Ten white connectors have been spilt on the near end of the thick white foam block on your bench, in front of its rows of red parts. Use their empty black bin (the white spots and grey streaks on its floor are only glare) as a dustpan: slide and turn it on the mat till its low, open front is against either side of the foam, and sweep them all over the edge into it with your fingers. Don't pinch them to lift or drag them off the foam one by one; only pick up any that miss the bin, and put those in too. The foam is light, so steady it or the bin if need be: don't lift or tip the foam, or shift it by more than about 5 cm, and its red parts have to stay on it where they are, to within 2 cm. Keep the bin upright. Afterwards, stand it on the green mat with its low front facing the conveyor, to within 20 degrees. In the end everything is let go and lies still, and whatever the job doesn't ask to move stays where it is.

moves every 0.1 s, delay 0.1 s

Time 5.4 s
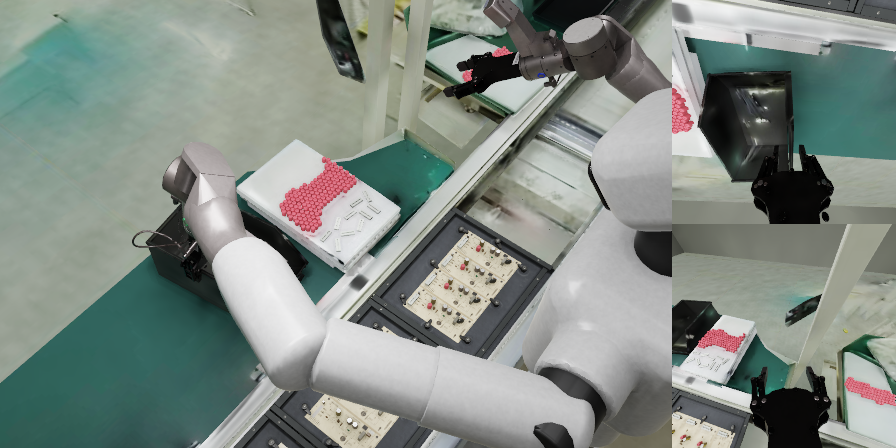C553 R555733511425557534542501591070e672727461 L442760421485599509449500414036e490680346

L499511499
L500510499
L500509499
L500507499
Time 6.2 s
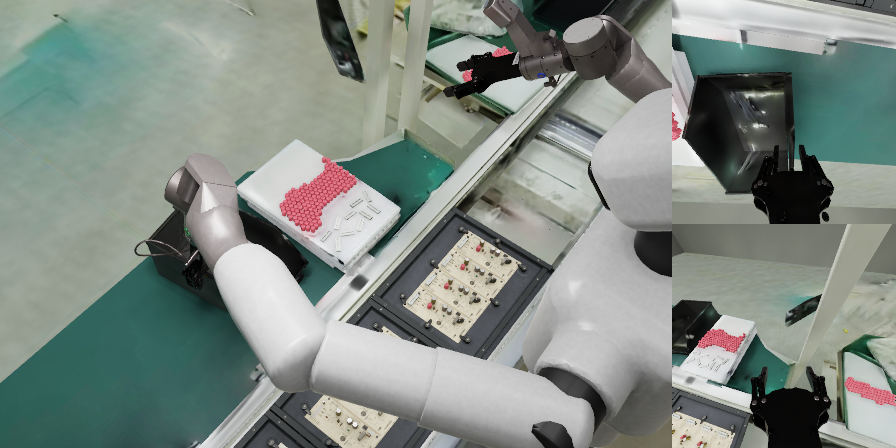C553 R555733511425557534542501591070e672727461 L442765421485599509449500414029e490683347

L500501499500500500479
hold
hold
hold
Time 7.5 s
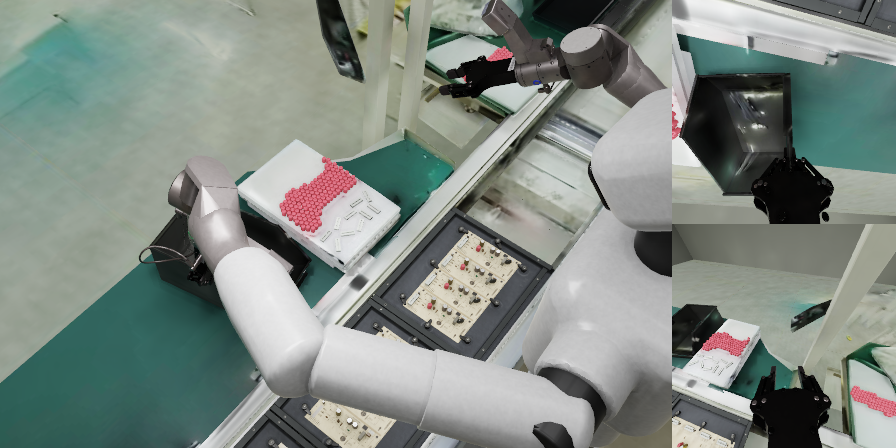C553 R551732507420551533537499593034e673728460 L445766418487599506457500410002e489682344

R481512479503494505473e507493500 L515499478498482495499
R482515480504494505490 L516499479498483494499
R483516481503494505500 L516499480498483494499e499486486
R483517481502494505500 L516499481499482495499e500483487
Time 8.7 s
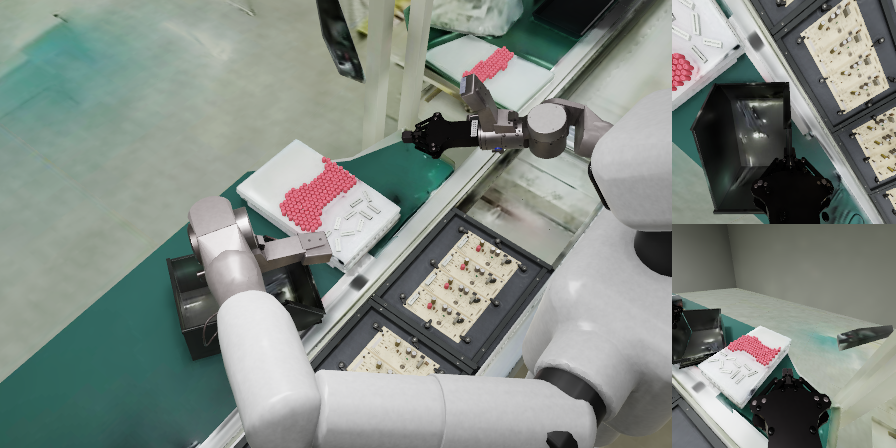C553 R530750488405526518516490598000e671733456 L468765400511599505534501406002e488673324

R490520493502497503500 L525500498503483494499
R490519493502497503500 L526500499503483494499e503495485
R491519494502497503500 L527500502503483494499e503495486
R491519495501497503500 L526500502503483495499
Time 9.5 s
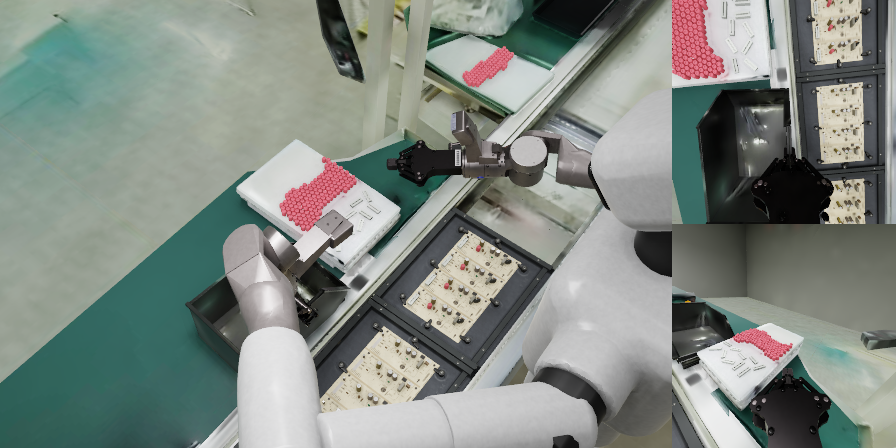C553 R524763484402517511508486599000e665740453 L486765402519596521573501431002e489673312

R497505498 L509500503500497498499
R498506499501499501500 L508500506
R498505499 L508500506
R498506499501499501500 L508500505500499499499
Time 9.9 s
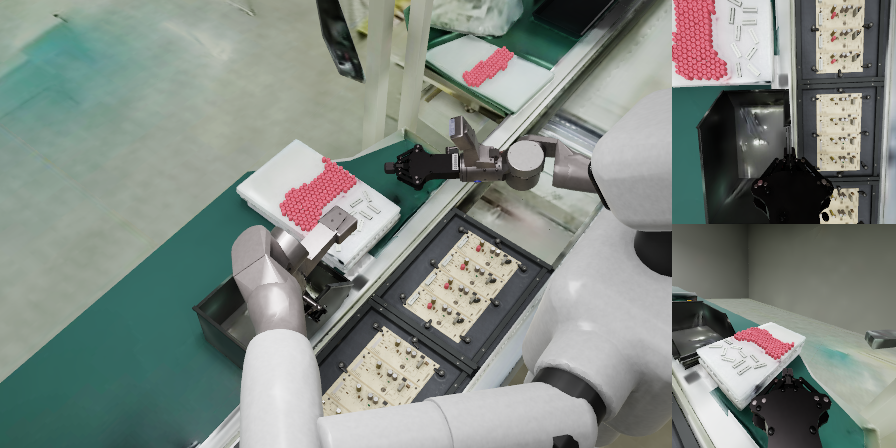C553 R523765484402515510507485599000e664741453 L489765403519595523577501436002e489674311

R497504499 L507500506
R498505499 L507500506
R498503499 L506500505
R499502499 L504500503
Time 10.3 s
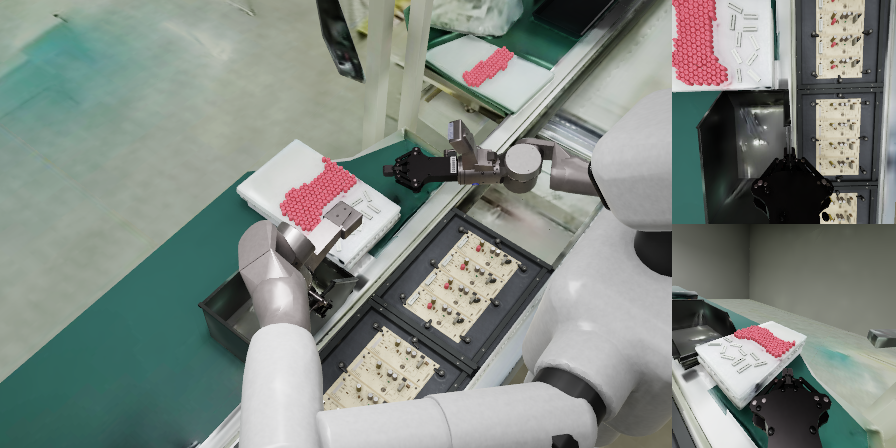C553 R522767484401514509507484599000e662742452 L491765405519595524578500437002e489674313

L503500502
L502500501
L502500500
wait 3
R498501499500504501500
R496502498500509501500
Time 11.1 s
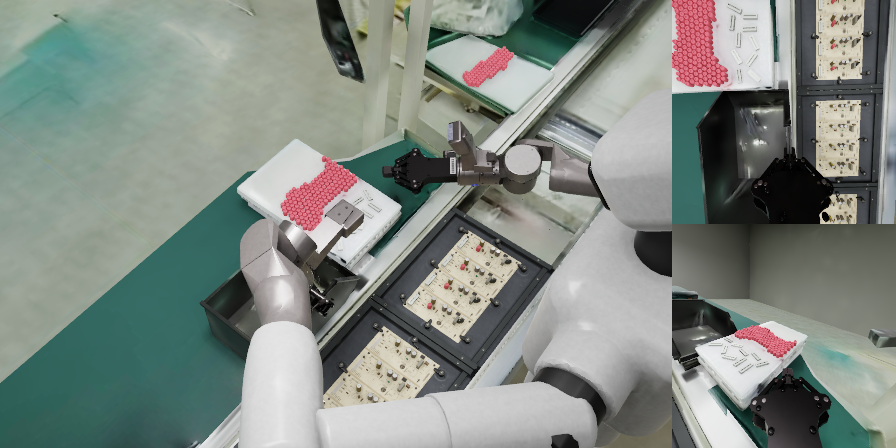C553 R522768484401514509507484599000e662742452 L492765406519595524577500437002e489674313

R495503493499513501500
R494503491499517501500
R493504490499518501500
R493503489498517501500
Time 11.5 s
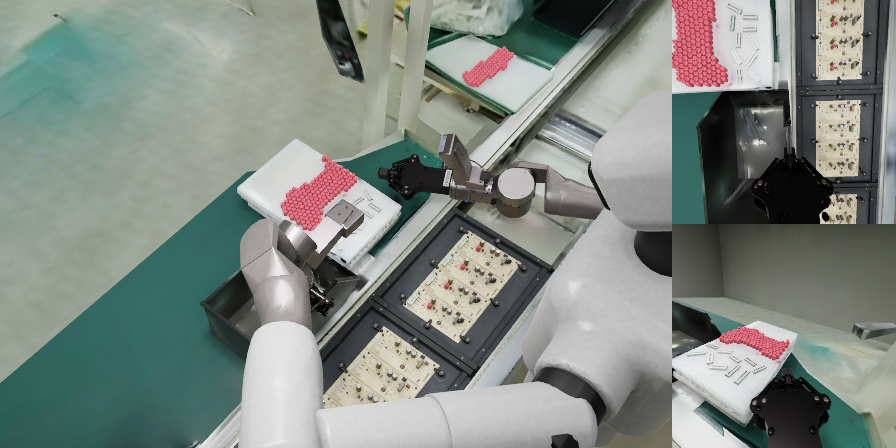C553 R520768484406513532530483594000e660748444 L492765406519595524577500437002e489674313

R492503489498511501500
R491502487499506501500
R489502487499503499500
R486502483498501499500
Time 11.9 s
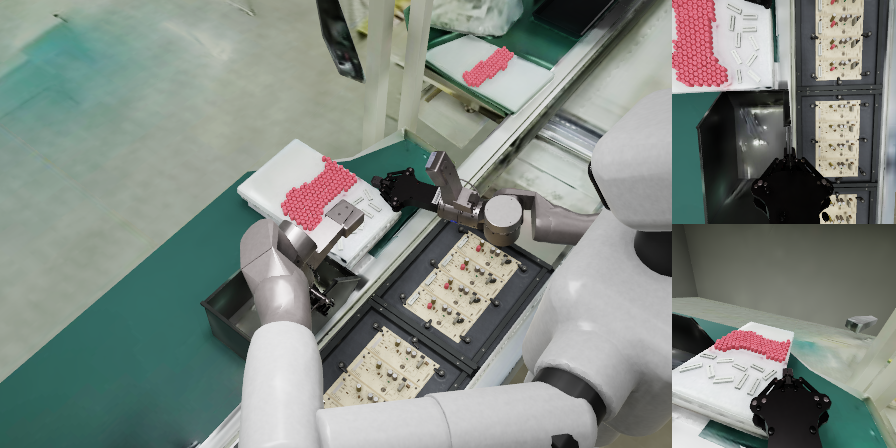C553 R517769480411512545543484589000e655753436 L492765406519595524577500437002e489674313

R485501482
R484501481
R483500481500501500500
R482500481
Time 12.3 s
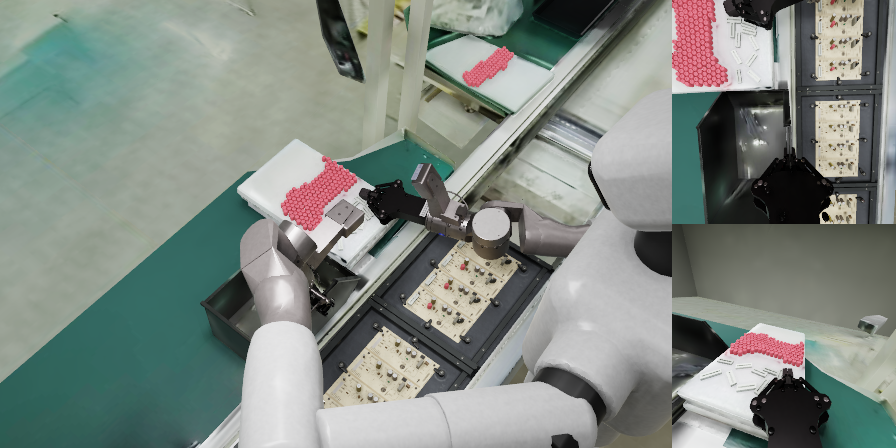C553 R511770473412513545544485589000e649756433 L492765406519595524577500437002e489674313

R480500482500501501500
R480500484
R480501484
R480501485
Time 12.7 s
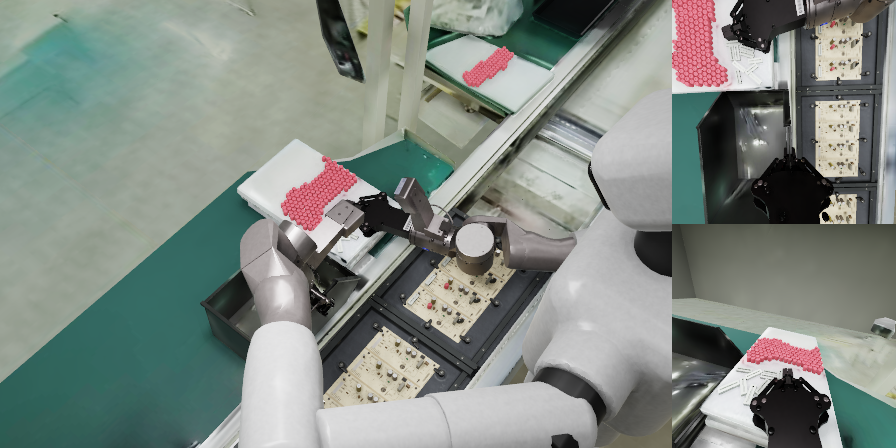C553 R503769465412512547545485588000e641758429 L492765406519595523577500437002e489674313

R482501485
R485501484
R487501482
R489501481
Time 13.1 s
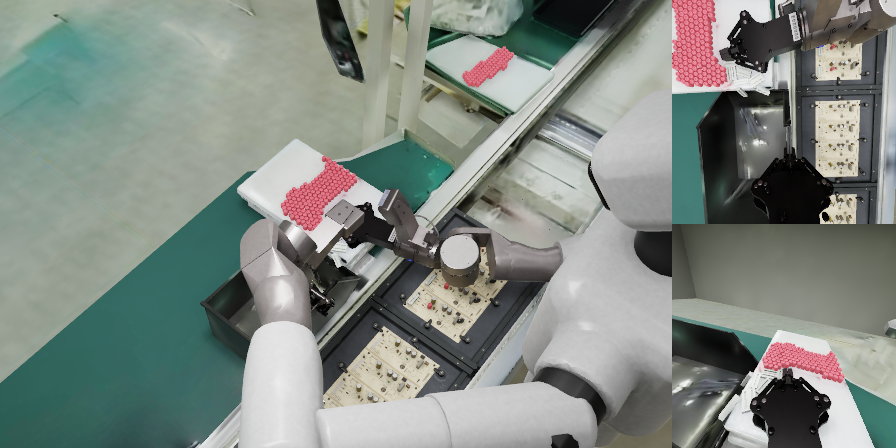C553 R495769458412512547545485588000e634759426 L492765406519595523577500437002e489674313

R491501484
R492501487
R490501488
R488501486e486499503
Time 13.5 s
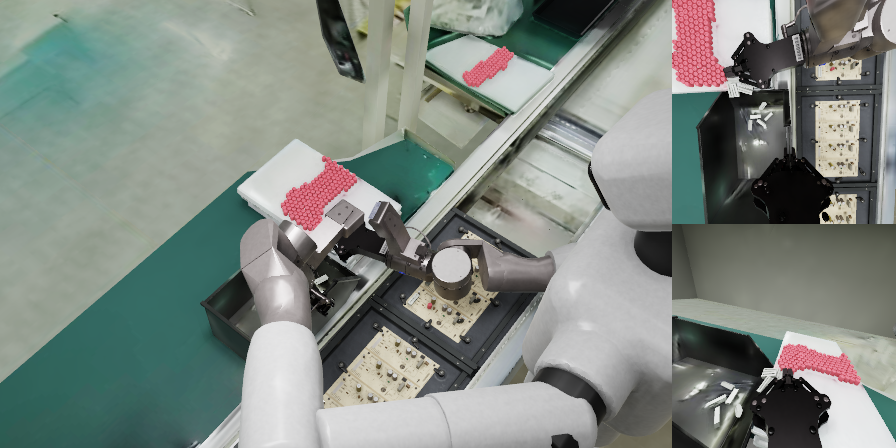C553 R491770452412512547545486588000e629759423 L492765406519595523577500437002e489674313

R488500486e485498506
R488500486
R492491492500501499500
R497481497
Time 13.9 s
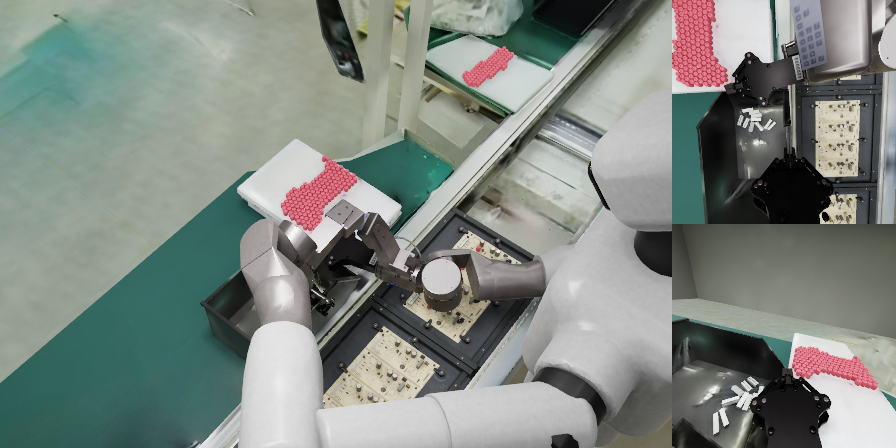C553 R487770447412512547545486588000e625759424 L492765406519595523577500437002e489674313

R510470510499500500540e508499516
R521467520499500500540e519498524
R526465526501501501540
R527466524501501501540
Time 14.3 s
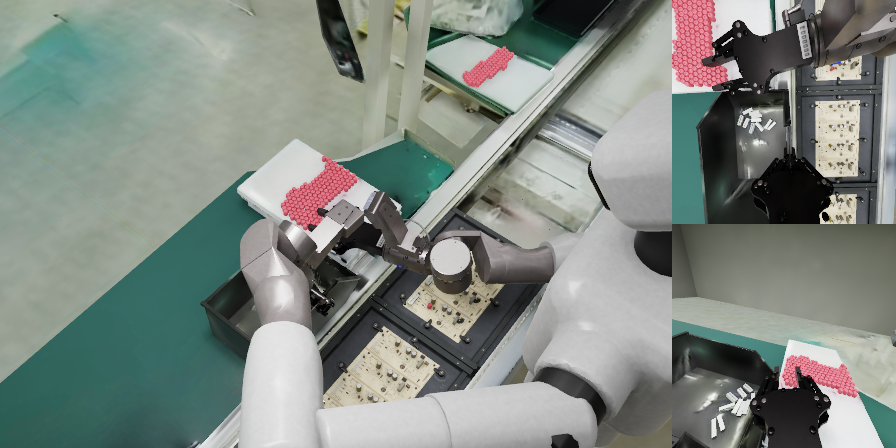C553 R490760449413514547545486588028e627758428 L492765406519595523577500437002e489674313

R528468523500500500529
R527468524500500500515
R517480516
R506494506
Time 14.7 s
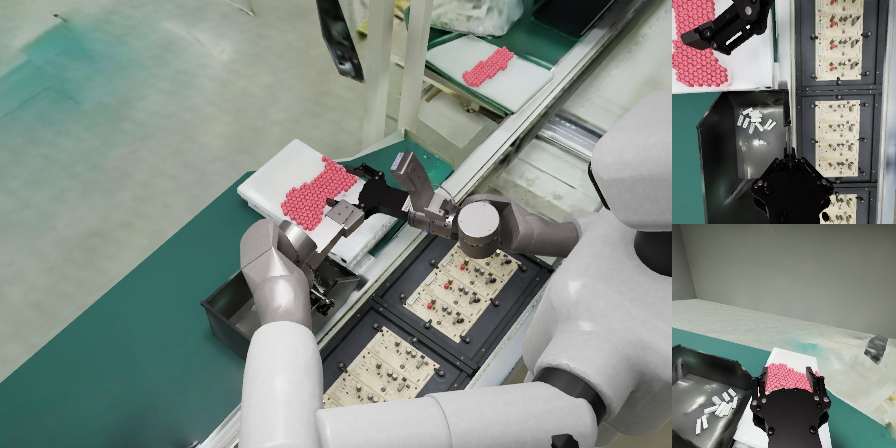C553 R501746459413513547545486588069e636757434 L492765406519595523577500437002e489674313

R502502500
R501502500
R501502500
hold
L497500497
L494500493
L486500488499505502499
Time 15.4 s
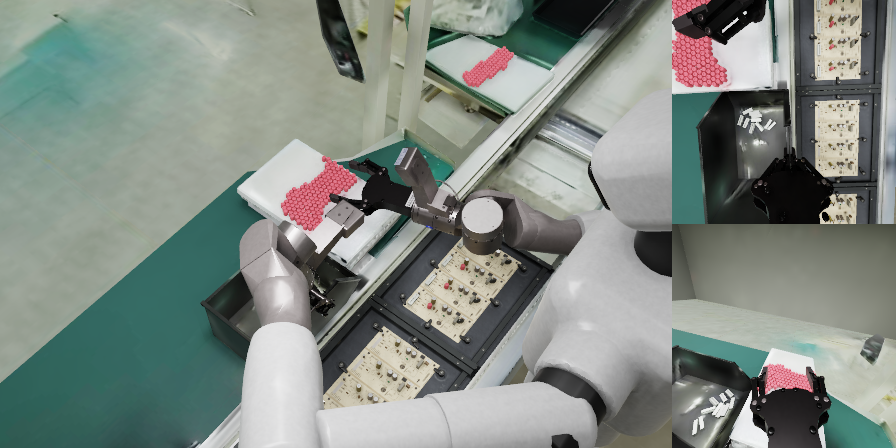C553 R502745460413513547545486588069e637757435 L492765405520595523577500436002e489674313

L479500485498509503499
L473500486497512504499
L470500487496515505499
L470500489496515506499
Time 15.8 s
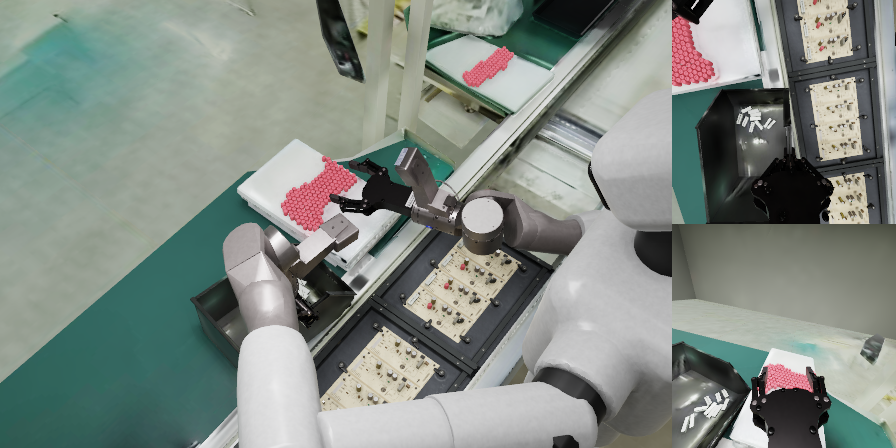C553 R502745460413513547545486588069e637757435 L486765400520596517565500424002e489673313

L471500491497515506499
L473500494497516506499
L474501497497516506499
L476500500498516506499
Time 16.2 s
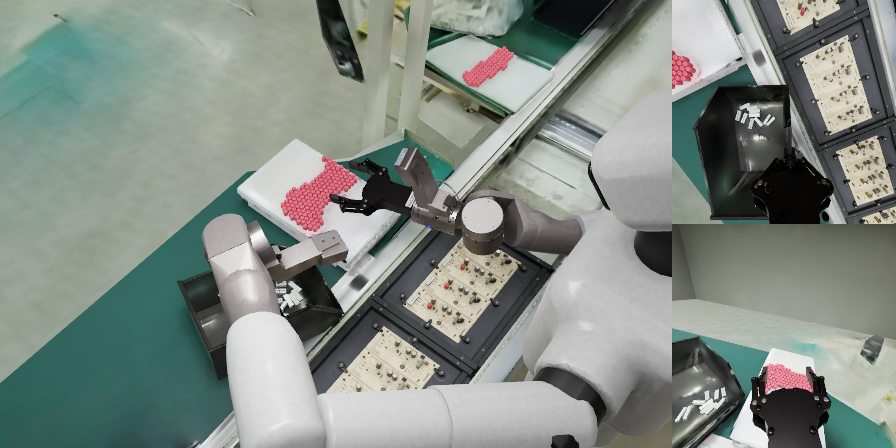C553 R502745460413513547545486588069e637757435 L476765397516598508543500410002e489671317

L478501501498516506499
L479501503498516506499
L479501504498516506499
L480501506499516506499
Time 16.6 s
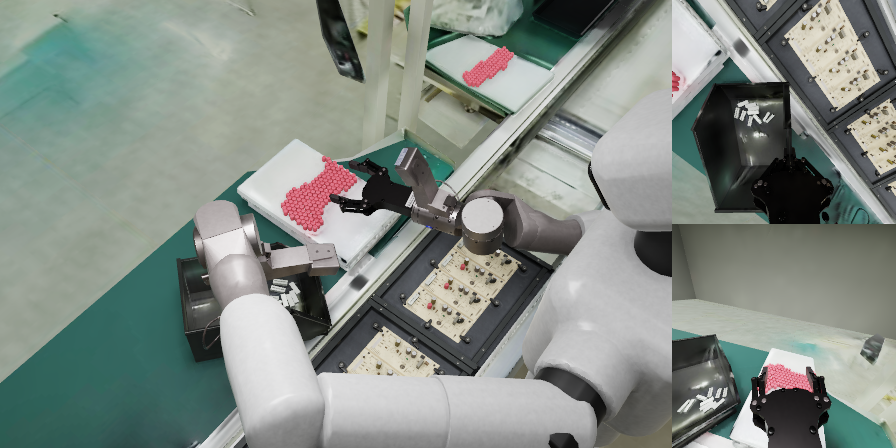C553 R502745460413513547545486588069e637757435 L468765398509600502519500402002e489670323

L481501508499516506499
L482501511500516506499
L483501512500516507499
L484501515501516507499
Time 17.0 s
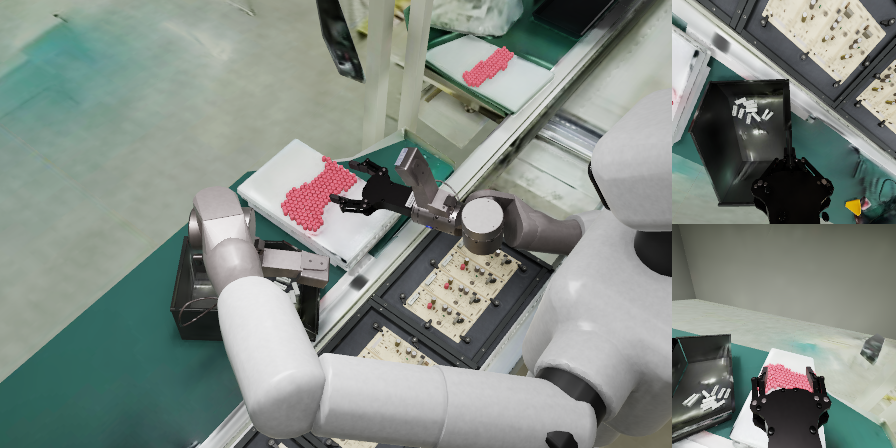C553 R502745460413513547545486588069e637757435 L461765401501600500494500400002e489670330

L486501517501517506499
L487501519501517505499
L488500521501517504499
L490500521501516502499
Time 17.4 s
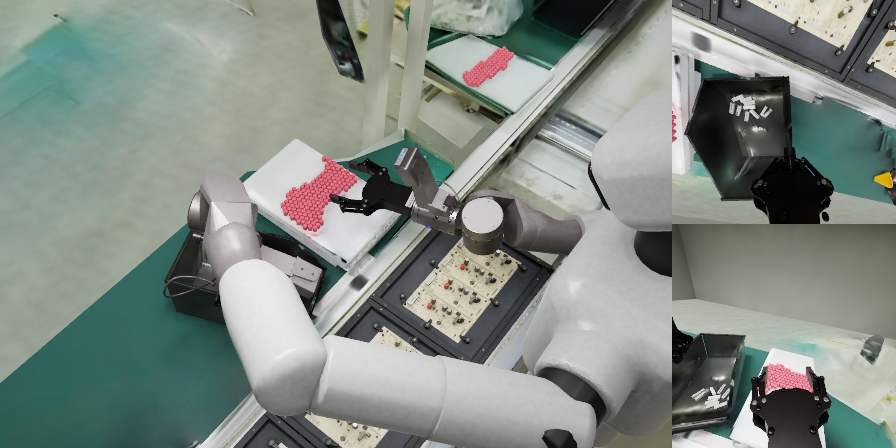C553 R502745460413513547545486588069e637757435 L456765408493600502469500405002e489671336

L492501519501513501499
L493501516501510500499
L497500509501505500499
L497500508500504500499
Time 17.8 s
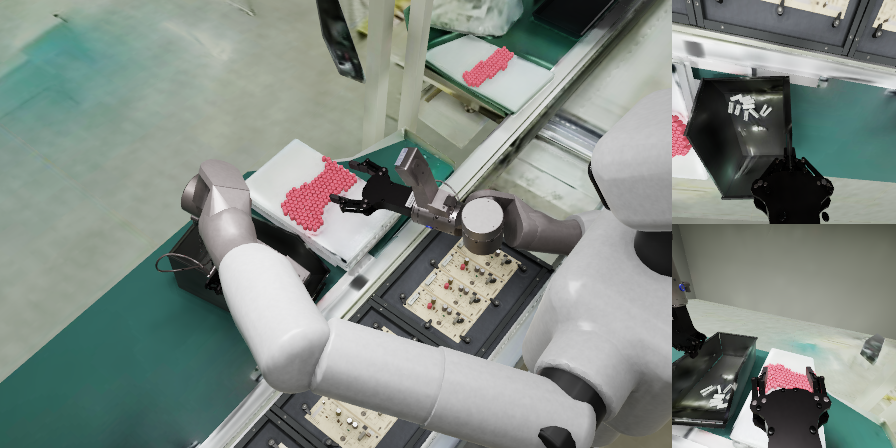C553 R502745460413513547545486588069e637757435 L453765414492600504452500412002e490673343

L497500509500506500499
L497501510501505500499
L497501509501505500499
L497500509500505500499
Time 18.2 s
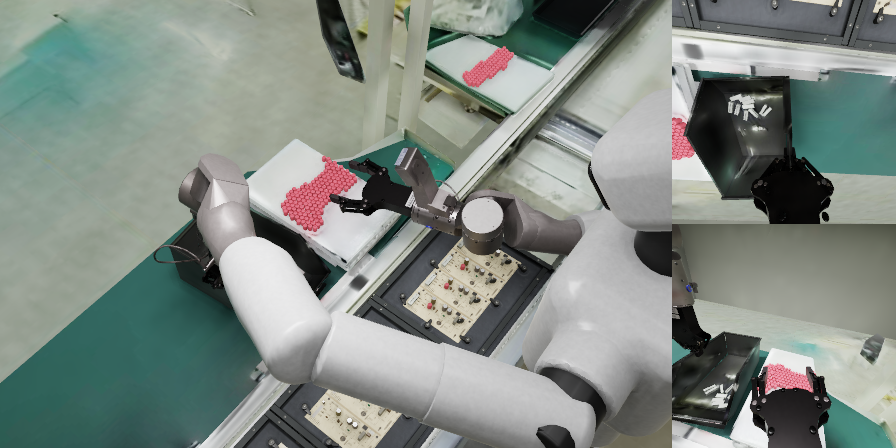C553 R502745460413513547545486588069e637757435 L452765417492600505445500416002e491675346

L497500508500505500499
L498501507501504500499
L499501504
L499500502
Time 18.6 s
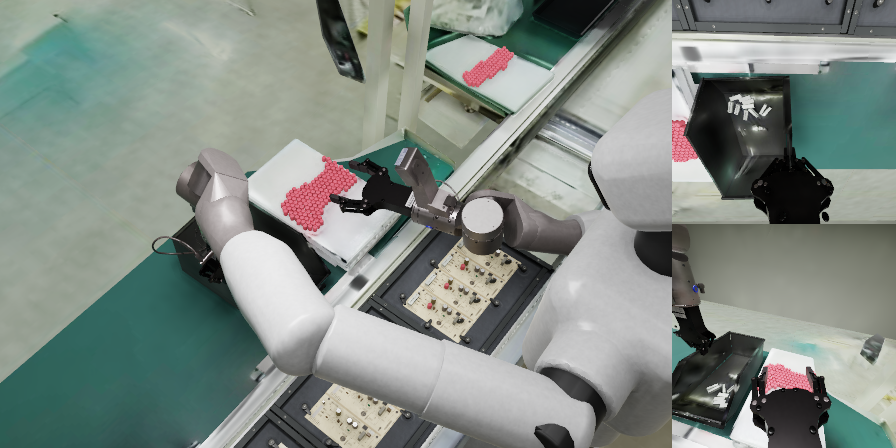C553 R502745460413513547545486588069e637757435 L451765420493600505440500420002e491676349

hold
hold
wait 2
L500500501500500500534
L500500501500500500534
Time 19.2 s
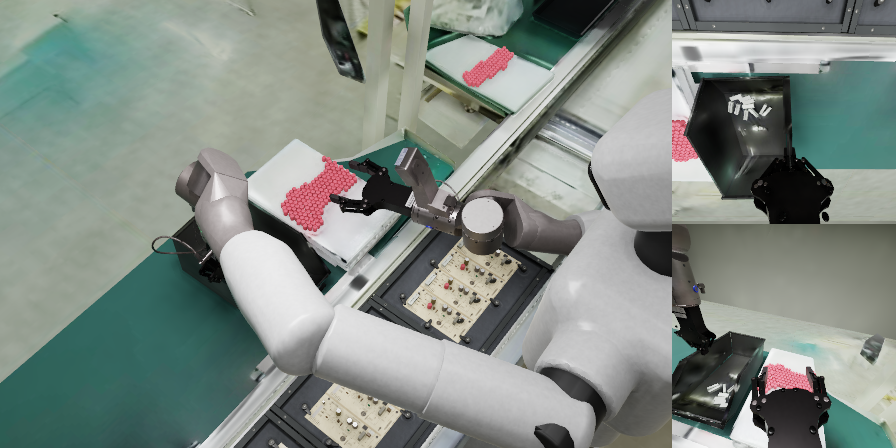C553 R502745460413513547545486588069e637757435 L451765420493600505440500420006e491676349

L499497501500499500525
L499495500500499500507
L499484500500500501536
L499474500500500501536
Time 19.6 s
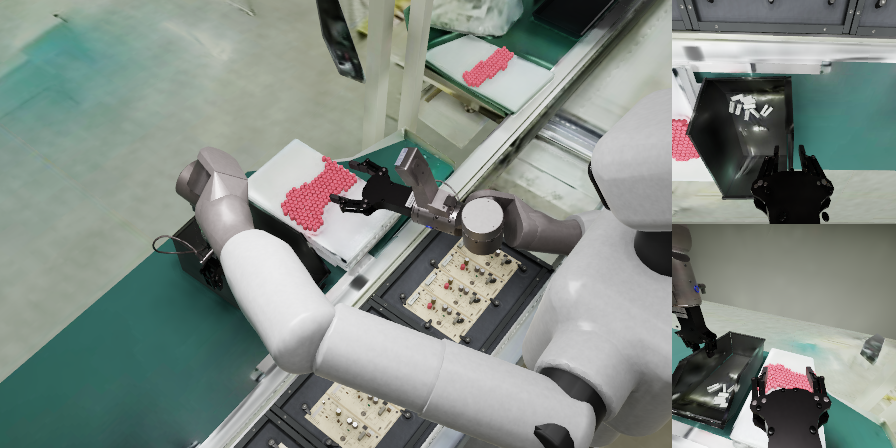C553 R502745460413513547545486588069e637757435 L452764420493600505440500420041e492676349

L498465501500500500523
L498462500500500500506
L496468500
L497476500
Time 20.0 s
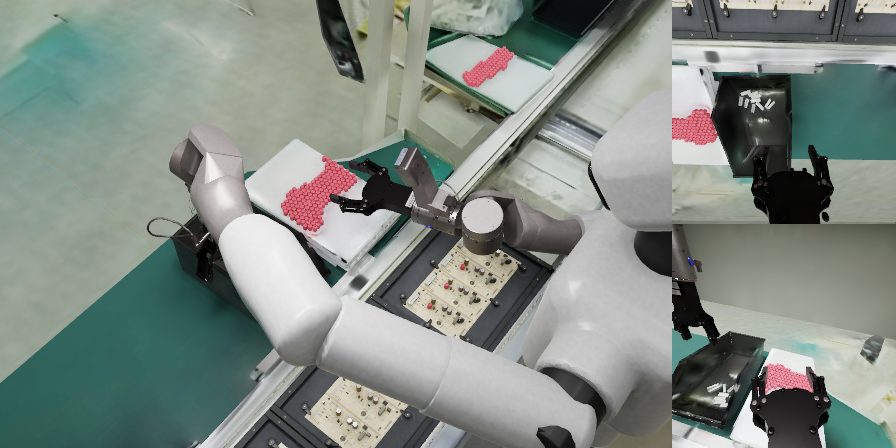C553 R502745460413513547545486588069e637757435 L452752420494600505440500420070e493670349

L498488500
L498495500
L499498499
hold
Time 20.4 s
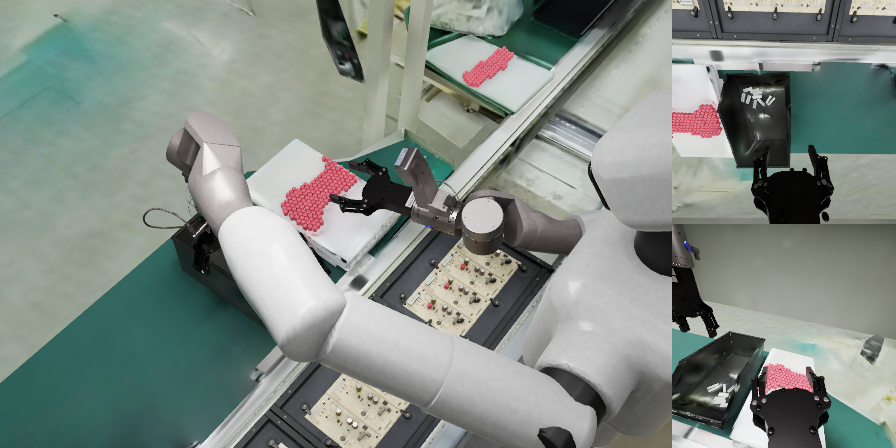C553 R502745460413513547545486588069e637757435 L452748420493600505440500420070e493668349

hold
hold
hold
hold
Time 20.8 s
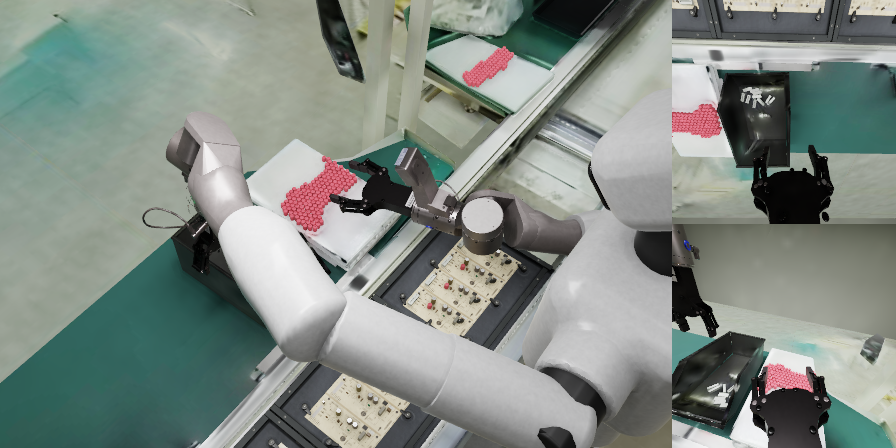C553 R502745460413513547545486588069e637757435 L451747420493600505441500420070e493667349

hold
hold
hold
hold
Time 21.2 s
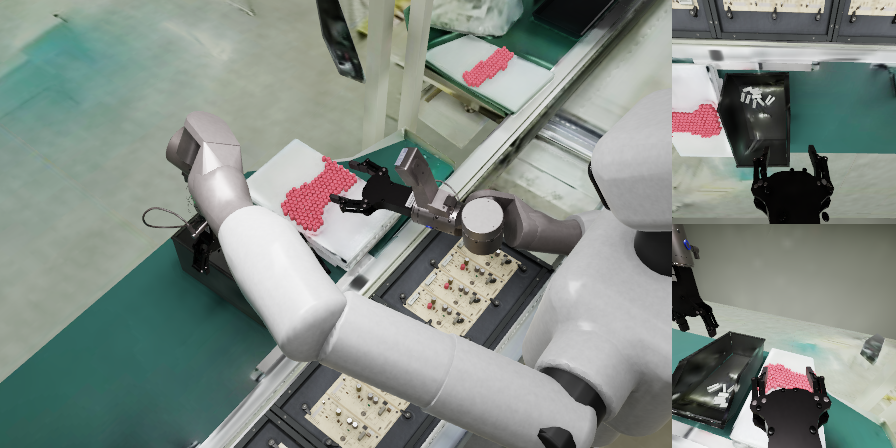C553 R502745460413513547545486588069e637757435 L451747420493600505441500420070e493667349

hold
hold
hold
hold
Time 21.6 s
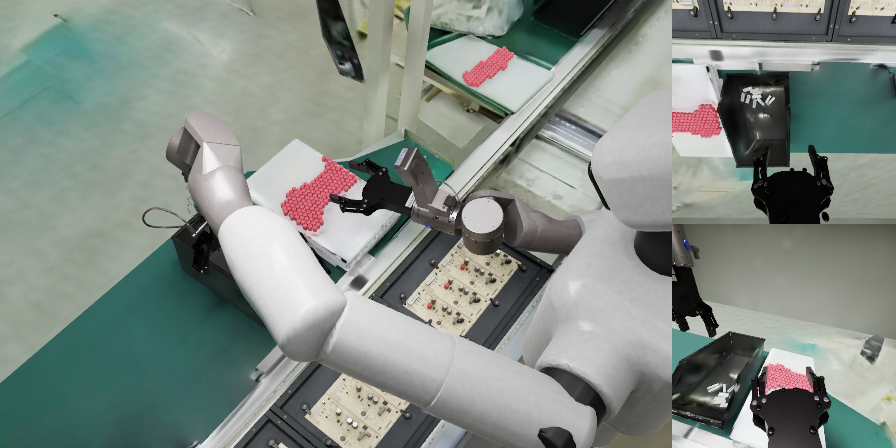C553 R502745460413513547545486588069e637757435 L451747420493600505441500420070e493667349

done
